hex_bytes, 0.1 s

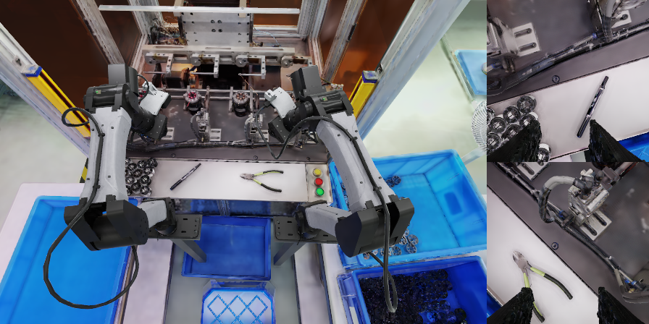R 99 625 436, -34 86 37, 74 0 67, 45. L -244 630 432, 12 93 35, 94 1 -34, 35. Camera 856, 0 89 46, 100 0 0

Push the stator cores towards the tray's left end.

84D87A7837A77FB8A984D87979E79D8168237A19F4
